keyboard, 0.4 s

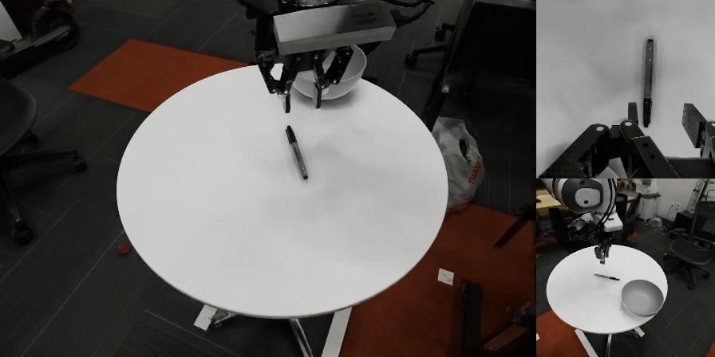R 42 366 454, 0 100 -3, -98 0 -19, 46. Camera 492, -3 78 63, 100 3 0

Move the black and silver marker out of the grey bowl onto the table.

-
